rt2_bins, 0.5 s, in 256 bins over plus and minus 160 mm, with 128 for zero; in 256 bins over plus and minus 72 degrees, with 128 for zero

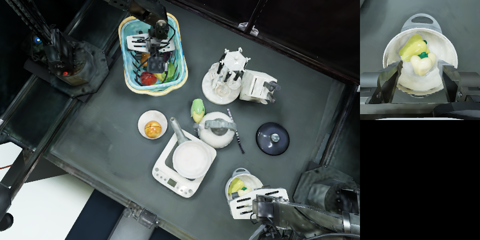R -103 -224 50, -1 1 -100, 64 -77 -1, 58. L 152 280 25, -22 24 -95, 58 -75 -33, 38. Camera -117 0 707, 18 9 -98, 47 -88 1

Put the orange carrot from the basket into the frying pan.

0 128 127 129 128 128 128 23 131 130 158 129 128 128 255
